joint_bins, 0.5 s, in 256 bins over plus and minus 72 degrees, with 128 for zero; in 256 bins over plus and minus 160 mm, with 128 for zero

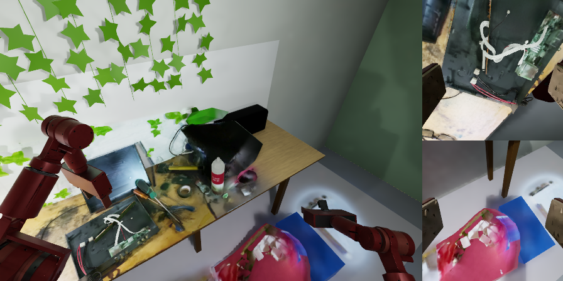R joints 118 -77 -85 -77 17 54 -8, 586 -407 28, 73 0 -68, -1 -100 -1, 74. L joints 22 89 -67 -68 -26 125 0, 527 368 187, 0 -1 -100, -44 -90 1, 74. Base. Camera 125 0 739, 79 0 -61, 0 -100 0

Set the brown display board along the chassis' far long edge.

128 128 128 128 128 128 128 255 128 128 128 128 128 128 128 255 148 128 125
